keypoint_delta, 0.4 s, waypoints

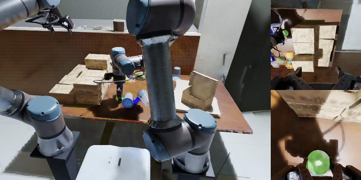R -95 624 902, 0 100 0, 1 0 100, 55. L -382 229 916, 6 89 46, -99 1 10, 87. Camera 643, 0 53 85, 100 0 0

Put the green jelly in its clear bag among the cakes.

R501476501501500495500500504 L500500500496500500504500500
